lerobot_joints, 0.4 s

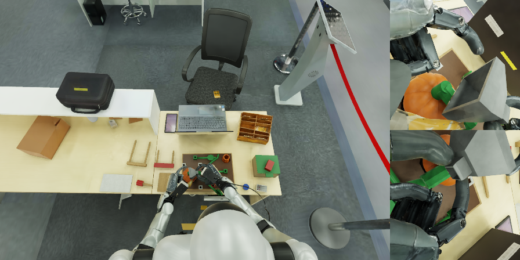R joints -24 2 33 -76 17 4 7, 387 33 179, 2 94 -35, 99 2 10, 15, tips 29 115 122, 18 138 134, 2 107 74, -20 110 78, -39 109 74. L joints -8 -1 -22 -83 -24 10 -14, 380 80 176, 33 -89 -32, -94 -32 -7, 73, tips 55 -93 124, 67 -176 125, 28 -105 68, 7 -114 72, -12 -119 68. Camera 79 48 1291, 46 -1 -89, -4 -100 -1
{"right_j1.pos": -23.9, "right_j2.pos": 2.3, "right_j3.pos": 33.3, "right_j4.pos": -76.3, "right_j5.pos": 16.7, "right_j6.pos": 3.5, "right_j7.pos": 6.5, "right_grip.pos": 17, "right_thumb_x.pos": 29.3, "right_thumb_y.pos": 114.7, "right_thumb_z.pos": 122.0, "right_index_x.pos": 18.0, "right_index_y.pos": 138.0, "right_index_z.pos": 133.5, "right_middle_x.pos": 2.0, "right_middle_y.pos": 107.0, "right_middle_z.pos": 74.1, "right_ring_x.pos": -19.5, "right_ring_y.pos": 109.9, "right_ring_z.pos": 77.7, "right_little_x.pos": -39.4, "right_little_y.pos": 108.5, "right_little_z.pos": 74.1, "left_j1.pos": -8.2, "left_j2.pos": -1.1, "left_j3.pos": -21.9, "left_j4.pos": -83.0, "left_j5.pos": -24.4, "left_j6.pos": 10.2, "left_j7.pos": -13.8, "left_grip.pos": 76, "left_thumb_x.pos": 55.5, "left_thumb_y.pos": -93.2, "left_thumb_z.pos": 124.0, "left_index_x.pos": 66.7, "left_index_y.pos": -176.0, "left_index_z.pos": 125.3, "left_middle_x.pos": 28.4, "left_middle_y.pos": -105.1, "left_middle_z.pos": 67.7, "left_ring_x.pos": 7.3, "left_ring_y.pos": -114.3, "left_ring_z.pos": 71.9, "left_little_x.pos": -12.5, "left_little_y.pos": -119.5, "left_little_z.pos": 68.1}

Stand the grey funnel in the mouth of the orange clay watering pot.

{"right_j1.pos": -23.9, "right_j2.pos": 2.3, "right_j3.pos": 33.3, "right_j4.pos": -76.3, "right_j5.pos": 16.7, "right_j6.pos": 3.5, "right_j7.pos": 6.5, "right_grip.pos": 0, "right_thumb_x.pos": 29.2, "right_thumb_y.pos": 114.6, "right_thumb_z.pos": 122.1, "right_index_x.pos": 18.0, "right_index_y.pos": 137.3, "right_index_z.pos": 133.3, "right_middle_x.pos": 2.0, "right_middle_y.pos": 107.0, "right_middle_z.pos": 74.0, "right_ring_x.pos": -19.5, "right_ring_y.pos": 109.9, "right_ring_z.pos": 77.6, "right_little_x.pos": -39.4, "right_little_y.pos": 108.5, "right_little_z.pos": 74.1, "left_j1.pos": -8.8, "left_j2.pos": -1.4, "left_j3.pos": -23.3, "left_j4.pos": -81.6, "left_j5.pos": -23.8, "left_j6.pos": 12.4, "left_j7.pos": -14.2, "left_grip.pos": 81, "left_thumb_x.pos": 55.5, "left_thumb_y.pos": -93.9, "left_thumb_z.pos": 123.8, "left_index_x.pos": 66.7, "left_index_y.pos": -176.0, "left_index_z.pos": 125.3, "left_middle_x.pos": 28.4, "left_middle_y.pos": -105.1, "left_middle_z.pos": 67.7, "left_ring_x.pos": 7.3, "left_ring_y.pos": -114.3, "left_ring_z.pos": 71.9, "left_little_x.pos": -12.5, "left_little_y.pos": -119.5, "left_little_z.pos": 68.1}
